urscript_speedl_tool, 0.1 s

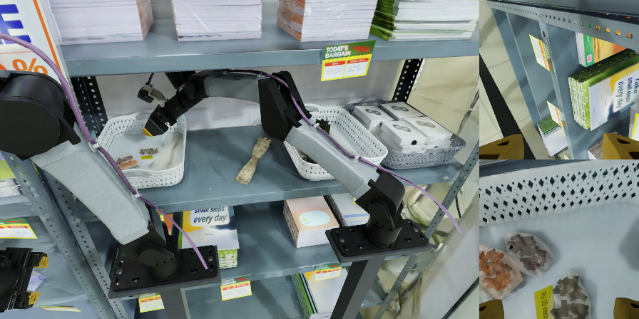R -273 419 749, -82 58 -5, 0 8 100, 58. L -399 516 309, 3 86 50, 3 -50 86, 39. Camera 521, 0 59 81, 100 0 0

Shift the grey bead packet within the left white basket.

speedl(in_tool([-0.004, 0.001, 0.001, 0.00, 0.00, 0.00]), a=5) # right
rq_move(96) # right
speedl(in_tool([0.000, 0.000, 0.000, 0.00, 0.00, 0.00]), a=5) # left
rq_move(145) # left
